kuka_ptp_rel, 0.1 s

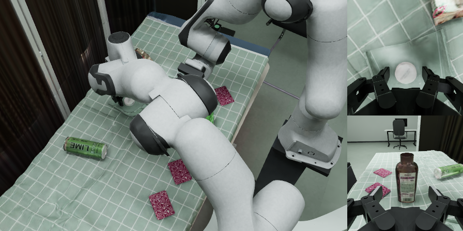R joints 7 19 -9 -143 86 104 154, 414 -48 122, 3 95 -31, 100 -3 0, 85. L joints -12 52 -20 -84 21 132 -59, 633 -78 21, 0 1 -100, -42 -91 0, 61. Camera 40 574 1183, 29 -48 -83, -86 -51 0

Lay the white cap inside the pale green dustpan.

L: PTP_REL {A1 0.25, A2 -1.30, A3 -0.35, A4 -0.37, A5 -0.37, A6 -0.88, A7 0.16}
L: GRIP(63.3)
